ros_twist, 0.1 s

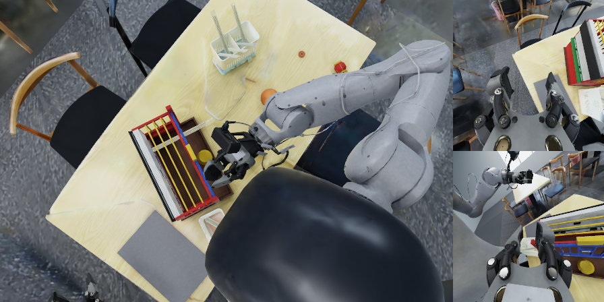R 267 -38 317, 21 97 -11, 84 -24 -48, 25. L 378 354 299, 80 -34 -50, -39 -92 0, 69. Camera 196 -3 1179, 10 -13 -99, -80 -60 0

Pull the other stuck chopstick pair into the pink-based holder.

right_twist: {linear: {x: 0.044, y: -0.074, z: -0.087}, angular: {x: 0.46, y: 0.34, z: -0.47}}
right_gripper: {position: 0.026}
left_twist: {linear: {x: 0.000, y: 0.000, z: 0.000}, angular: {x: 0.00, y: 0.00, z: 0.00}}
left_gripper: {position: 0.069}
